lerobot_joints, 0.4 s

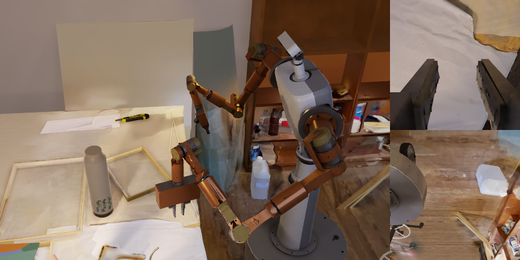R joints 127 -78 -67 -104 11 145 -4, 435 -456 -97, -31 -1 -95, 0 -100 1, 84. L joints 12 64 -61 -90 -61 124 21, 670 377 95, 0 -1 -100, -97 -25 0, 23. Base. Camera 751 1510 1246, -10 -82 -56, -99 13 0
{"right_j1.pos": 126.8, "right_j2.pos": -78.4, "right_j3.pos": -66.6, "right_j4.pos": -103.7, "right_j5.pos": 10.9, "right_j6.pos": 144.8, "right_j7.pos": -4.2, "right_grip.pos": 100, "left_j1.pos": 12.0, "left_j2.pos": 63.7, "left_j3.pos": -61.4, "left_j4.pos": -90.1, "left_j5.pos": -61.1, "left_j6.pos": 124.0, "left_j7.pos": 20.5, "left_grip.pos": 27, "forward.pos": 0.0, "left.pos": 0.0, "turn_left.pos": 0.0}

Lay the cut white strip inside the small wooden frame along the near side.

{"right_j1.pos": 126.9, "right_j2.pos": -78.4, "right_j3.pos": -66.6, "right_j4.pos": -103.7, "right_j5.pos": 10.9, "right_j6.pos": 144.8, "right_j7.pos": -4.2, "right_grip.pos": 100, "left_j1.pos": 11.9, "left_j2.pos": 63.6, "left_j3.pos": -61.2, "left_j4.pos": -89.9, "left_j5.pos": -61.1, "left_j6.pos": 124.0, "left_j7.pos": 20.3, "left_grip.pos": 26, "forward.pos": 0.8, "left.pos": -5.1, "turn_left.pos": -0.4}
